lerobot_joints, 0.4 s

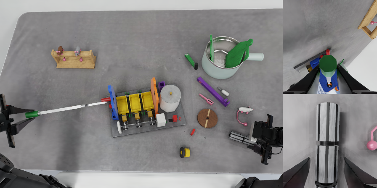R joints -38 84 42 -51 -23 -109, 193 -375 21, 11 32 -94, 95 -32 0, 44. L joints 53 94 65 -75 51 -29, 246 407 142, 49 -59 -65, 85 16 50, 20. Camera -1 2 866, 41 4 -91, 2 -100 -3
{"right_j1.pos": -38.3, "right_j2.pos": 83.9, "right_j3.pos": 41.9, "right_j4.pos": -50.9, "right_j5.pos": -23.2, "right_j6.pos": -109.1, "right_grip.pos": 50, "left_j1.pos": 53.0, "left_j2.pos": 93.5, "left_j3.pos": 65.2, "left_j4.pos": -75.1, "left_j5.pos": 50.9, "left_j6.pos": -29.0, "left_grip.pos": 23}

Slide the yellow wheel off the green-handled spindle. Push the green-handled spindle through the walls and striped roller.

{"right_j1.pos": -37.9, "right_j2.pos": 84.0, "right_j3.pos": 41.6, "right_j4.pos": -50.3, "right_j5.pos": -23.2, "right_j6.pos": -108.1, "right_grip.pos": 0, "left_j1.pos": 53.0, "left_j2.pos": 93.5, "left_j3.pos": 65.2, "left_j4.pos": -75.1, "left_j5.pos": 50.9, "left_j6.pos": -29.0, "left_grip.pos": 0}
